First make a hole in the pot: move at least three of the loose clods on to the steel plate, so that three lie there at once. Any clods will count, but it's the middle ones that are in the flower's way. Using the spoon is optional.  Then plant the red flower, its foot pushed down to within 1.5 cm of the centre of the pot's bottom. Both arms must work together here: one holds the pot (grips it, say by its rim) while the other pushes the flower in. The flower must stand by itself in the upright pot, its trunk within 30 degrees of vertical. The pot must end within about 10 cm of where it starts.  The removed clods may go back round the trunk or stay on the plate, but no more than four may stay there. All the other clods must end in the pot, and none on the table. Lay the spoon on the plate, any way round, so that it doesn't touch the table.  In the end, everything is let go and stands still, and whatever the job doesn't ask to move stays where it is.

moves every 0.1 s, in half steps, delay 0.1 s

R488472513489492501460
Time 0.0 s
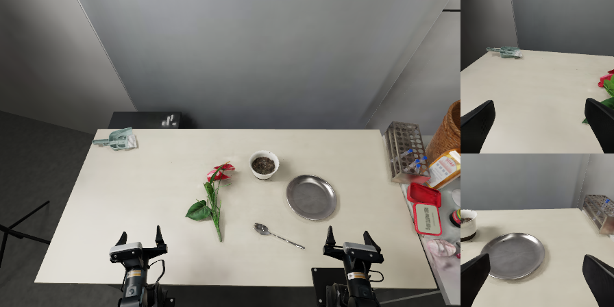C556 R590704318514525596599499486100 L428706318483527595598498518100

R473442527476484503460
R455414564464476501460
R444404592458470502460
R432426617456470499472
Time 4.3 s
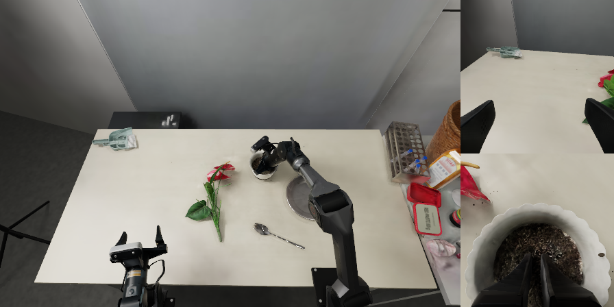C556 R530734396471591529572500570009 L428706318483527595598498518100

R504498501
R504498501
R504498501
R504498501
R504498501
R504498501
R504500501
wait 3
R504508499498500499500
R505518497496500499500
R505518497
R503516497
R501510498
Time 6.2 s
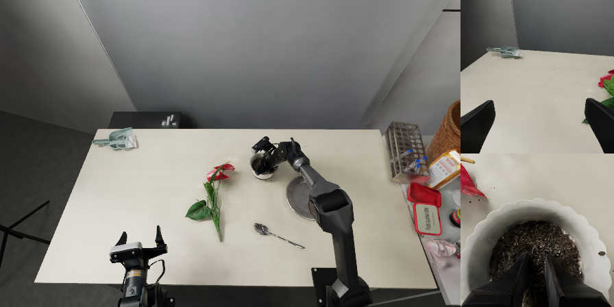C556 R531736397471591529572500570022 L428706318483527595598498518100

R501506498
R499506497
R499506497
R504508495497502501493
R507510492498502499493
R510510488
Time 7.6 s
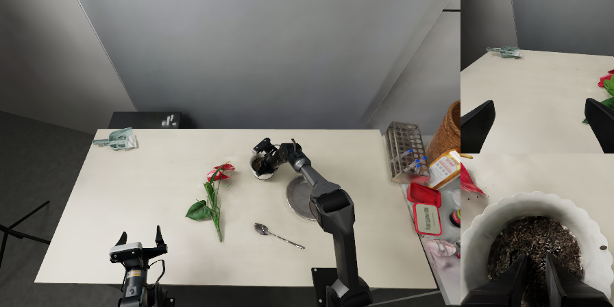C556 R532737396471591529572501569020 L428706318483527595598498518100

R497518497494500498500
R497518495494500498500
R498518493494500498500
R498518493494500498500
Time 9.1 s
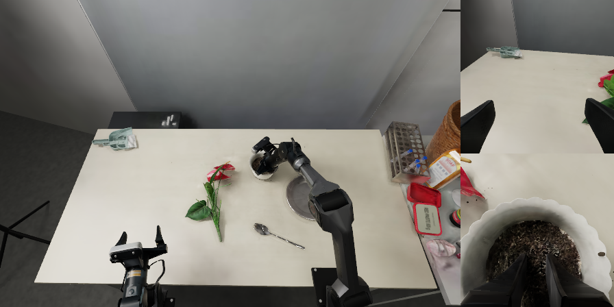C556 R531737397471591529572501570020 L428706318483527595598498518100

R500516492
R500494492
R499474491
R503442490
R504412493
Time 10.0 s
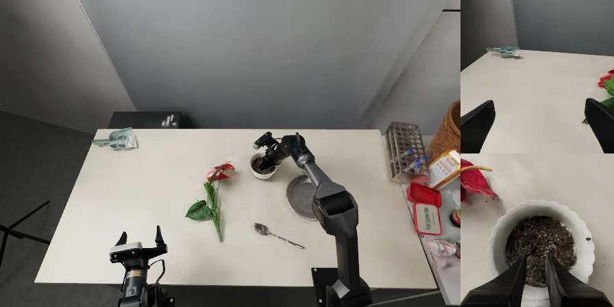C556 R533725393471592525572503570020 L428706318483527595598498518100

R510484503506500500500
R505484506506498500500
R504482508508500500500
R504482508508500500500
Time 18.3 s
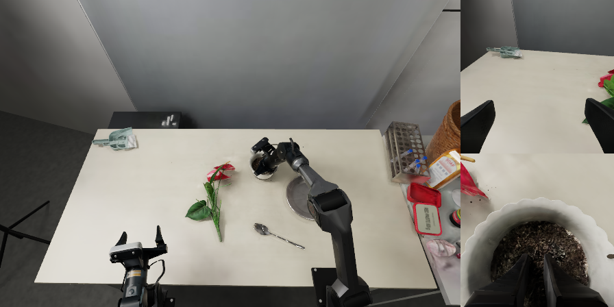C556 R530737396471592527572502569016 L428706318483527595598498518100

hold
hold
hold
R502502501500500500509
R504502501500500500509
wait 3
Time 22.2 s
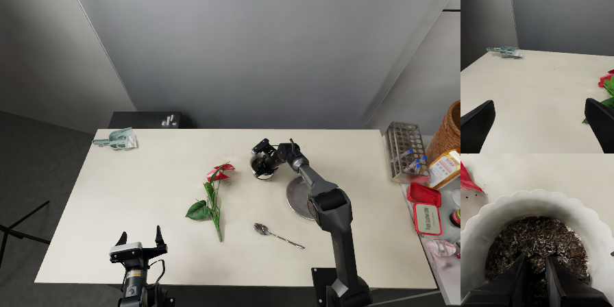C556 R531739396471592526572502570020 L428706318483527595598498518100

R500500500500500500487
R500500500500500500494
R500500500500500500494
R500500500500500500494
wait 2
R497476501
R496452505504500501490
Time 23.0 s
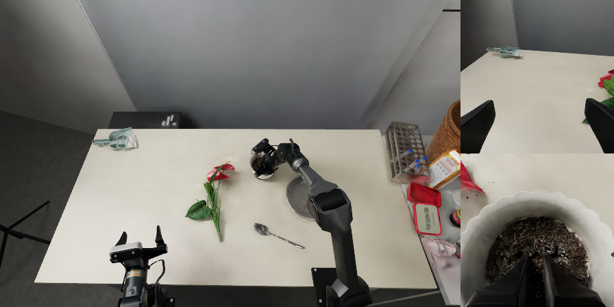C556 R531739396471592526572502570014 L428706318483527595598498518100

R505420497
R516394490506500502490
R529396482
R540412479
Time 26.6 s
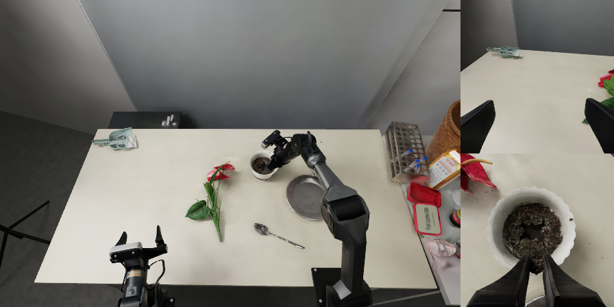C556 R541720390472592526570501571014 L428706318483527595598498518100

R635510443494480494490
R636512439494480494490
R625530442492480493490
R615546446491482495490
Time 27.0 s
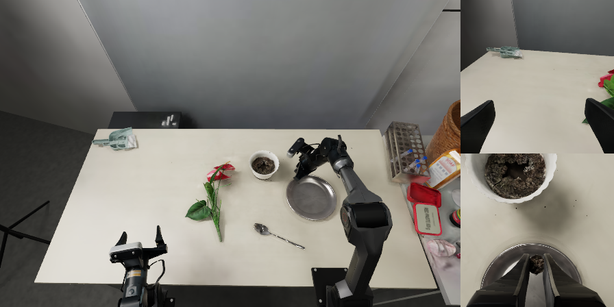C556 R565721381475595521563500578014 L428706318483527595598498518100

R591564455493486496490
R573576462493490496490
R551586476497494497490
R542596486499496497490
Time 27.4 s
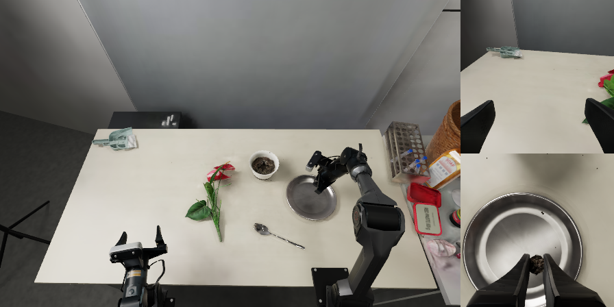C556 R581730372477596514556502583014 L428706318483527595598498518100

R532600491497498497490
R523594494
R511562499
R503536503
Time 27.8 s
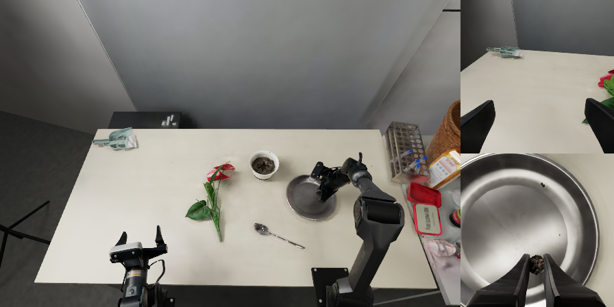C556 R587744370478597512554502584014 L428706318483527595598498518100

R499518504499504502514
R497512503499504502514
R497512503499504502510
R497512503
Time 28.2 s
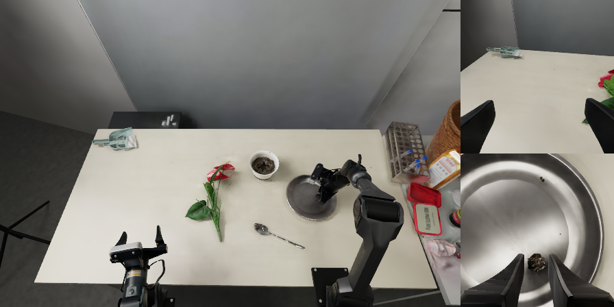C556 R587746370479597512554501584026 L428706318483527595598498518100

R497512501
R497512501
R488484505
R481454507501504504500
R461408519504502508500
R441372528505500510500
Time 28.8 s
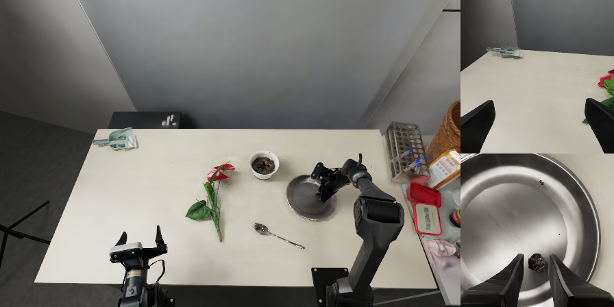C556 R587742370478597513555501584026 L428706318483527595598498518100

R407376543507494511500
R380396551507490513500
R356440558506484514483
R344474565506482514483
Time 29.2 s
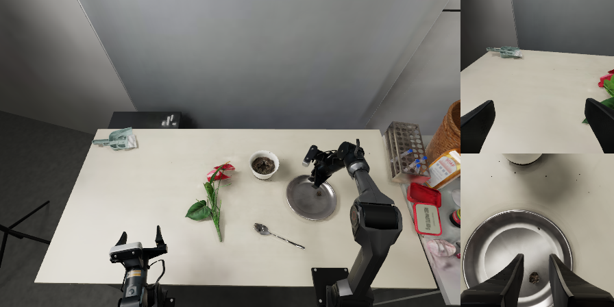C556 R573722378473595518551498586022 L428706318483527595598498518100

R339504567505482516492
R337516567504482516500
R356516558504486514500
R378512550502488513500
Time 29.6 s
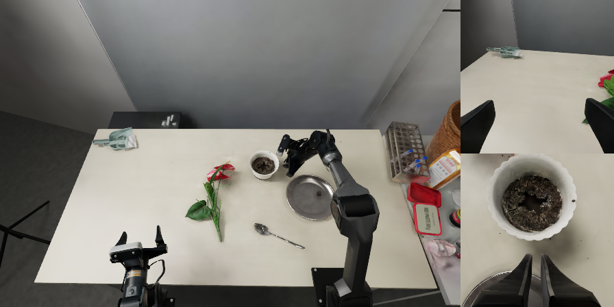C556 R548721390465592519539496592009 L428706318483527595598498518100

R424508529499494510500
R461506511498500508500
R483506501496502505500
R487506500
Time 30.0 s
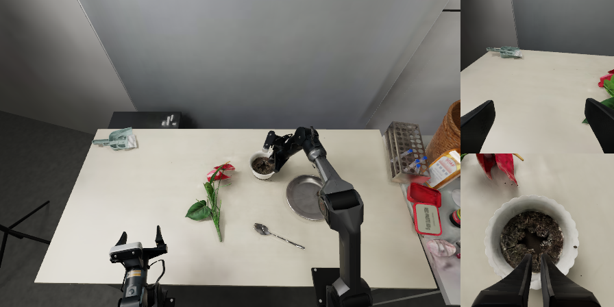C556 R537722394461590519535496593009 L428706318483527595598498518100

R487506500
R487506500
R487506500
R487506500
R487506500
R487506500
R487506500
R487506500
R490506499
R491504501
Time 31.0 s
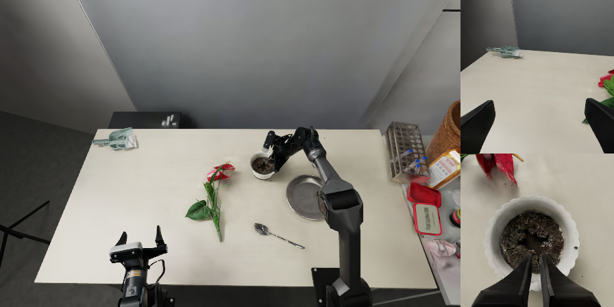C556 R537722395460590518536497593009 L428706318483527595598498518100

R491504501
R490504499
R492504500
R492504500
R492504500
R492504500
R492504500
R492504500
R479520502496500501500
R467534506
R458552506492500500500
R460562507492500498500
R471562506494500498500
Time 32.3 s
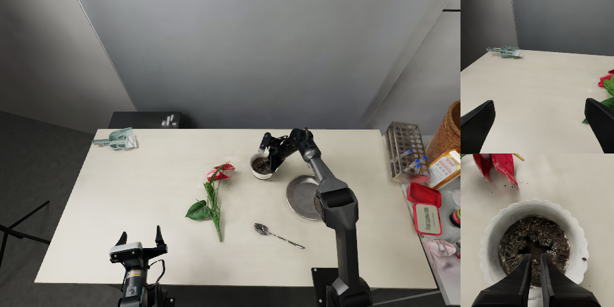C556 R533728395460590515536500593009 L428706318483527595598498518100

R486558504497502497500
R498546508
R500540508
R501530504
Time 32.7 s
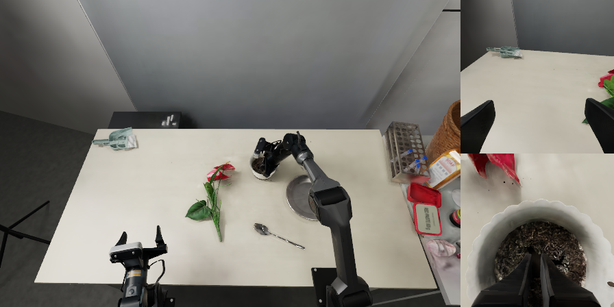C556 R530736395461591513536502593009 L428706318483527595598498518100

R499520502
R497514501500498500509
R497510501500498500509
R497510501501498498505
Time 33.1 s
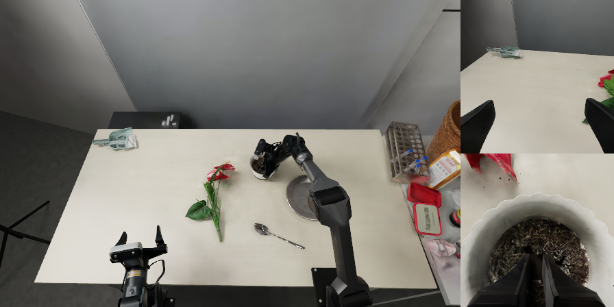C556 R530738395461591513537503593015 L428706318483527595598498518100

R497508501
R497506501
R497506501
R490506505
R482506509
R476506509
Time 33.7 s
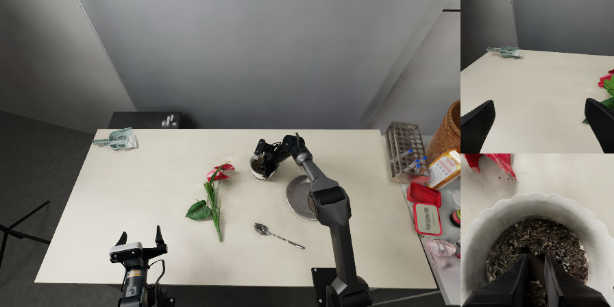C556 R530738396461591513537502593018 L428706318483527595598498518100

R474506509
R482506505
R489506501
R496506501500500500489
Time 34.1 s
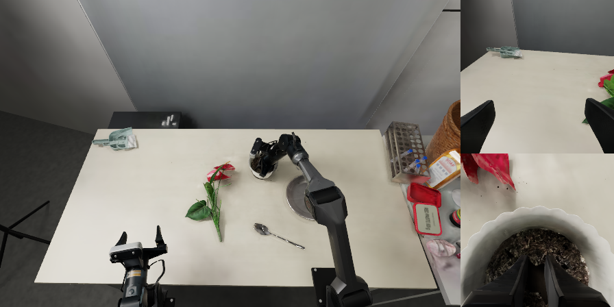C556 R527738397461591513536502593018 L428706318483527595598498518100

R496506499500500500489
R496506499500500500494
R496506499500500500494
R496506499498500499494
R498482499502500501490
R500454500506500502490
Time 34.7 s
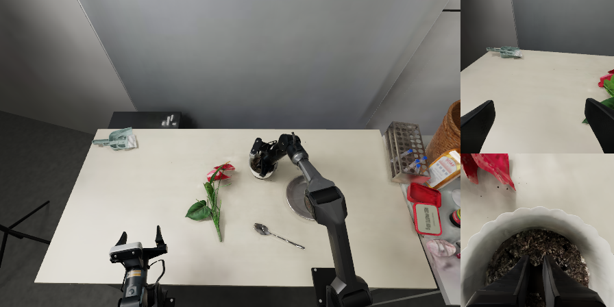C556 R527739397461591513536502593014 L428706318483527595598498518100

R519422493510500503490
R540394485511500504490
R556404480510500503490
R562426475506500502490
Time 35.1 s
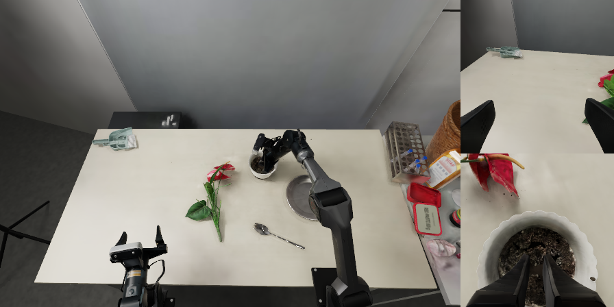C556 R530727396460590518537498593014 L428706318483527595598498518100

R541462481
R521486488
R504498493
R500500494
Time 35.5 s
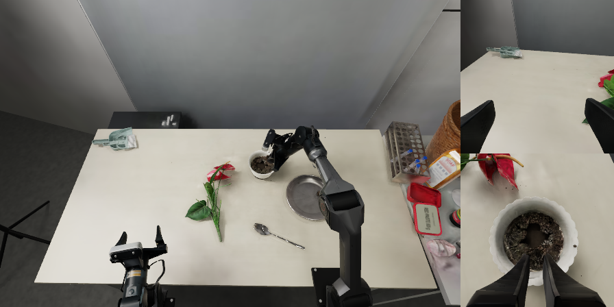C556 R536720394460590519537497593014 L428706318483527595598498518100

R499498496
R499496496
R499498496
R499496496
R499496496
R499496496
R499496496
R499496496
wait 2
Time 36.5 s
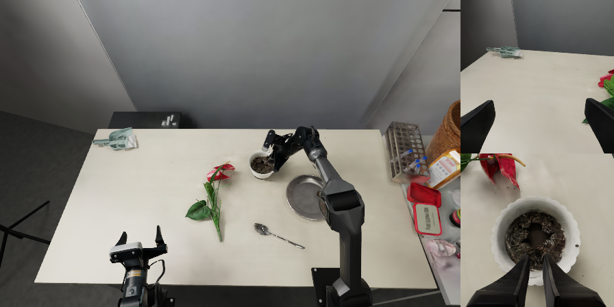C556 R536720394460590519537497593014 L428706318483527595598498518100

hold
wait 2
R531502489497508497490
R562504475495518494490
R607506458490530491490
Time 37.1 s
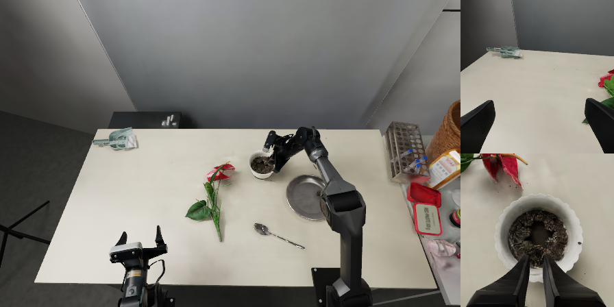C556 R538720391460590518538499593014 L428706318483527595598498518100

R638508453490540486490
R651524450490542484490
R654540449490542484490
R628562460492532485490
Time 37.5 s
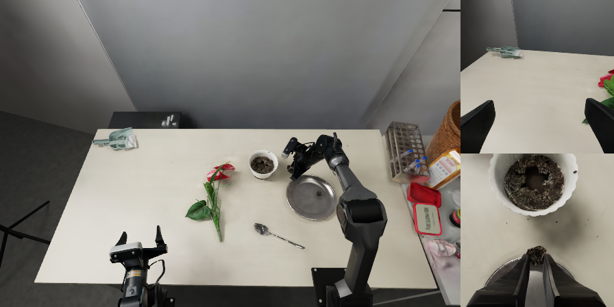C556 R559721381469593517555503584014 L428706318483527595598498518100

R604576467494526486490
R578590478495516488490
R564598484497510489490
R549598492499504491490
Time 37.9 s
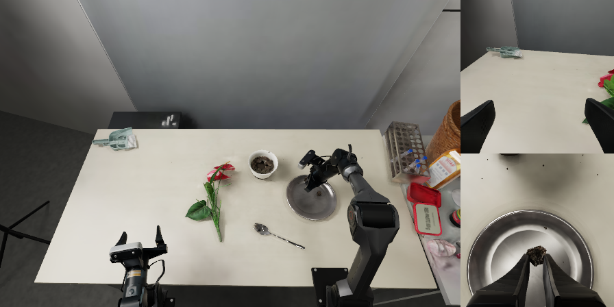C556 R575733374476596516566504575014 L428706318483527595598498518100

R539600495499502491490
R523568499498500493490
R514538502
R507518504501500498514
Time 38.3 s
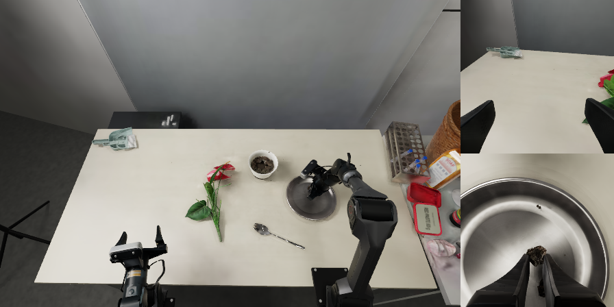C556 R580745372480597515567503574014 L428706318483527595598498518100

R506512506501500498514
R505512504501500498510
R505512504
R505512504
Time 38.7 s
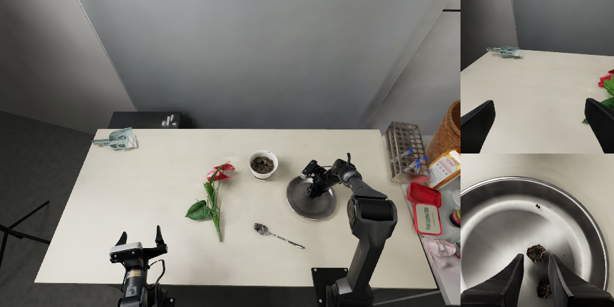C556 R580746373480597515567502574026 L428706318483527595598498518100

R505512504
R498486508
R491460510502502501500
R472416516505504504500
R453376523507504504500
R420374536509510505500
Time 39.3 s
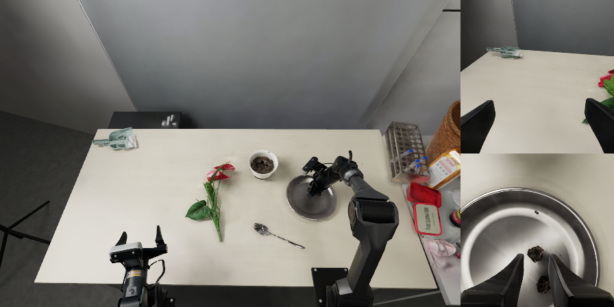C556 R579739374479596517568502573026 L428706318483527595598498518100

R395388541509518505500
R371432546508526507483
R359462549508534507483
R354486551508536507492
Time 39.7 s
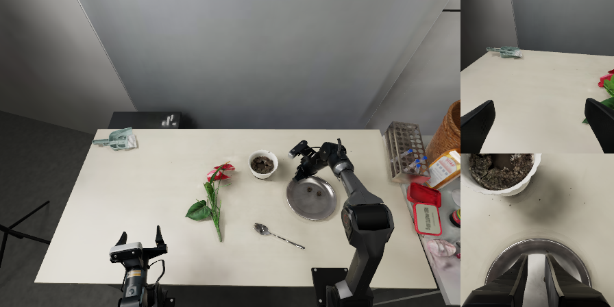C556 R561722381477594524575501566014 L428706318483527595598498518100

R356502560511540505500
R376508556511536505500
R399506550511530505500
R443502535508520502500
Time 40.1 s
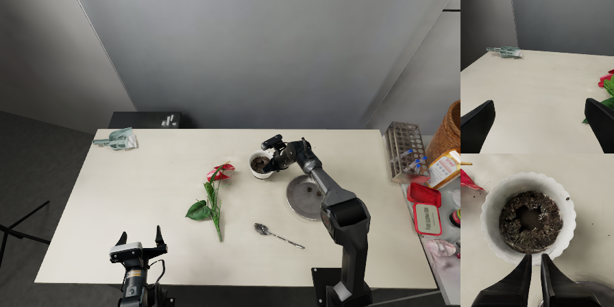C556 R537723388480593531586502551009 L428706318483527595598498518100

R474498523506510500500
R493498517506504500500
R496496513
R496498511
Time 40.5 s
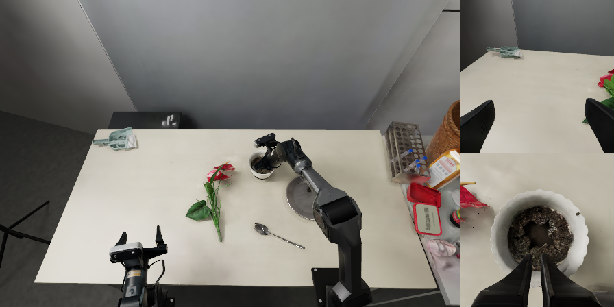C556 R533723390481592533589502546009 L428706318483527595598498518100

R496498511
R496498511
R497498510
R497498510
R497498510
R497498510
R497498510
R497500510
R496500507
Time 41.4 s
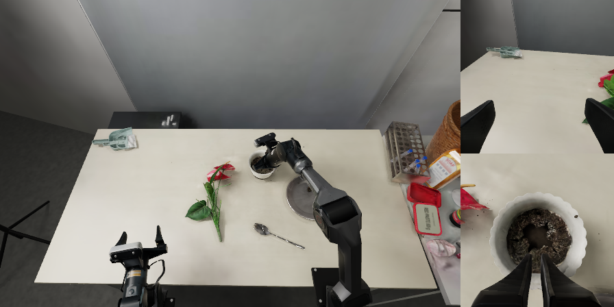C556 R533723391481592535589501546009 L428706318483527595598498518100

R496500505
R497498503
R497498503
R497498503
R497498503
R497498503
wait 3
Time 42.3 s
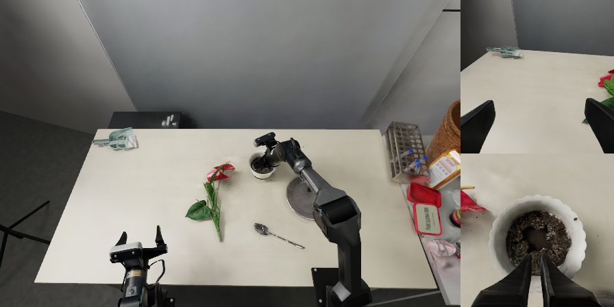C556 R532723392481592535589501546009 L428706318483527595598498518100

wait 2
R493514515
R487530529
R484546539
R483556541
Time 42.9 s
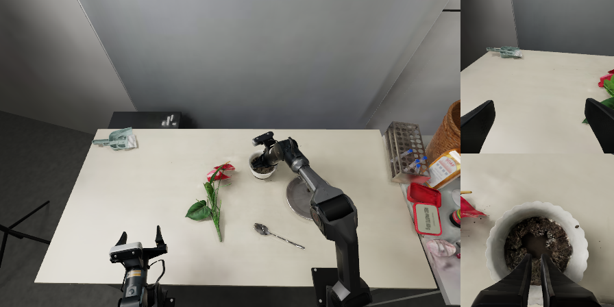C556 R531726395481591536589501546009 L428706318483527595598498518100

R489558528
R494556513
R499544504
R501538498
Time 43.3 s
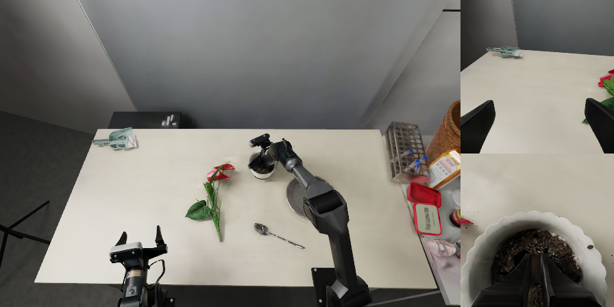C556 R529735400481591536589501546009 L428706318483527595598498518100

R502528494
R502520492
R502512492496500499509
R503512490496500499509
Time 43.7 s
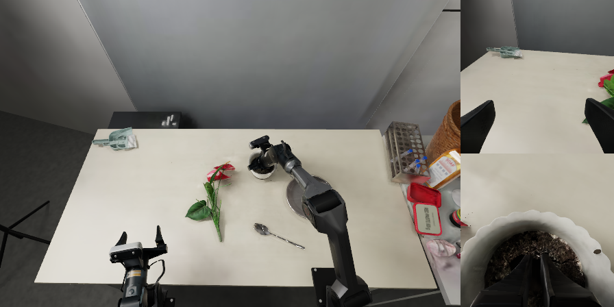C556 R529738400481591537589500545011 L428706318483527595598498518100

R503512490496500499505
R503510490
R502510492
R502510492
R500508500
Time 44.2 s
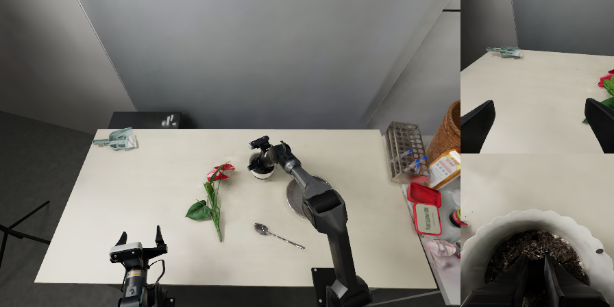C556 R529738400481591537589500545018 L428706318483527595598498518100

R496508505
R494506513
R493502515
R498502508
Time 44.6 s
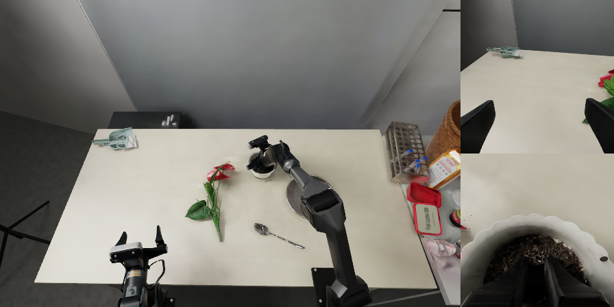C556 R528739402481591537589500546018 L428706318483527595598498518100

hold
R501504496496500499489
R501502496496500499489
R502504494496500499494
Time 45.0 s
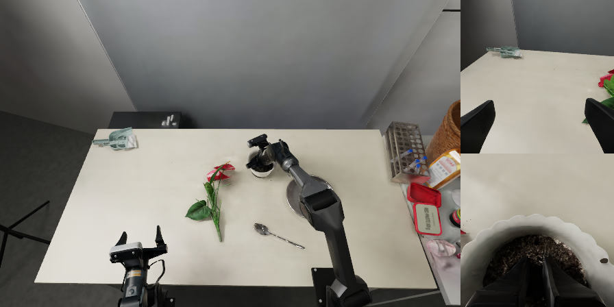C556 R527739403481591537589500546014 L428706318483527595598498518100

R502502494496500499494
R502502494496500499494
R502476494
R504450493
R517418472
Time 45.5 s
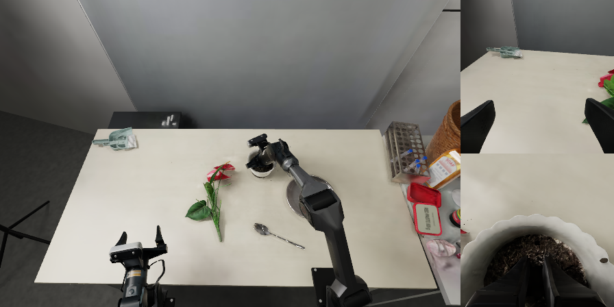C556 R527738403481592536589501546014 L428706318483527595598498518100

R530394451
R541400442
R546422439
R536460457
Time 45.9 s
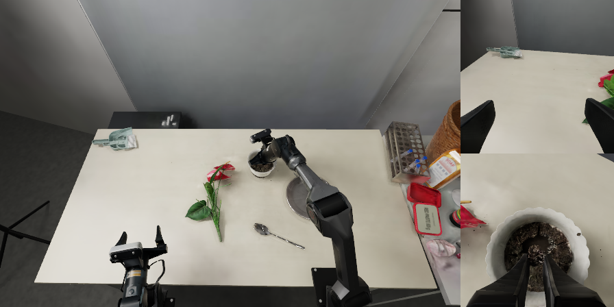C556 R530723397481591536589501546014 L428706318483527595598498518100

R523484474
R512494487
R509498490
R509496492
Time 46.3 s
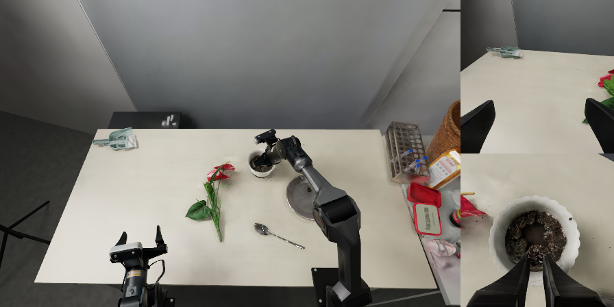C556 R533720393481591536589500545014 L428706318483527595598498518100

R509494492
R509494492
R509494492
R509494492
R509494492
R509494492
R508494494
R508496494
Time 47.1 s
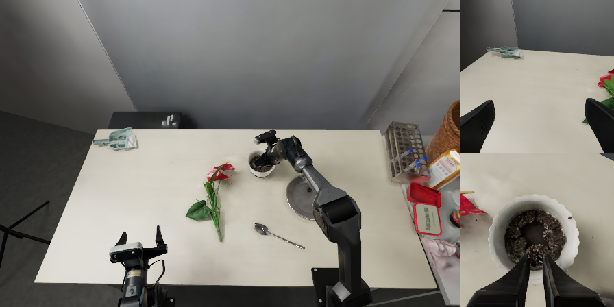C556 R533720393482592536589500545014 L428706318483527595598498518100

R508496494
R506496494
R506496495
R506494495
R506494495
R506496495
R506494495
R506494495
R506494495
R532496485496500499490
R560498475494500498490
R600504460491500495490
R628510452487500494490
R634526451487500494490
